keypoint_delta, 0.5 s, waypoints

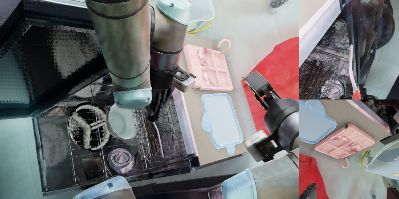R 577 282 272, 41 55 72, -86 -2 51, 88. L 530 570 284, 48 73 -49, -77 9 -63, 10. Camera 1222, 62 68 39, 74 -67 0

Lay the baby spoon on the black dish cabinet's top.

L534433535468470456459473434
